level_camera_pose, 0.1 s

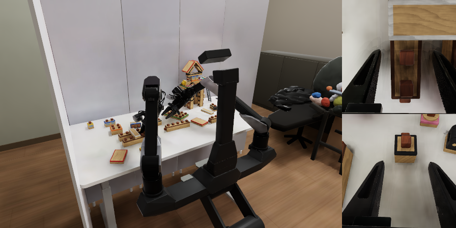R -37 560 1221, -76 50 -42, -48 1 88, 50. L -152 590 1007, -43 87 -24, -50 -1 87, 63. Camera 613, 0 41 91, 100 0 0
R491640555424550458452501588050 L462647502457587476450499587063

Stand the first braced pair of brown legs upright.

R491640555424550458452500588052 L461648501457587475449500586022
